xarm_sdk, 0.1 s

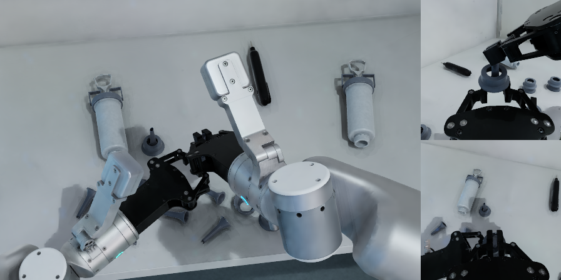R 573 38 175, 77 35 -53, 41 -91 -1, 6. L 571 42 129, 63 -77 9, -78 -63 0, 20. Camera 110 57 802, 59 -4 -81, -6 -100 0
right.set_servo_cartesian([573.0, 38.5, 174.9, -179.3, -58.0, 23.9])
right.set_gripper_position(67)
left.set_servo_cartesian([571.1, 42.1, 128.8, 1.6, -84.7, 127.5])
left.set_gripper_position(243)

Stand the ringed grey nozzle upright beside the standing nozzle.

right.set_servo_cartesian([573.0, 38.5, 174.9, -179.3, -57.9, 23.9])
right.set_gripper_position(0)
left.set_servo_cartesian([571.1, 42.1, 128.8, 1.5, -84.7, 127.6])
left.set_gripper_position(397)
